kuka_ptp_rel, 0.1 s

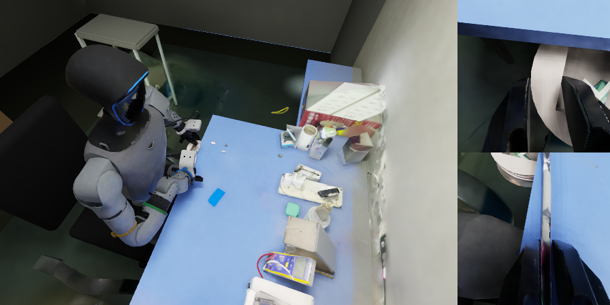R joints -27 -11 73 -18 3 50 25, 81 116 14, -12 71 -69, 99 17 0, 8. L joints 51 5 30 -19 -7 20 -32, 34 277 -30, 58 8 -81, 14 -99 1, 20. Camera 341 -273 782, -16 54 -82, 96 29 1

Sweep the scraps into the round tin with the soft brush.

R: PTP_REL {A1 -0.36, A2 -0.12, A3 -0.77, A4 0.21, A5 0.34, A6 -0.25, A7 0.67}
R: GRIP(0.0)
L: GRIP(0.0)
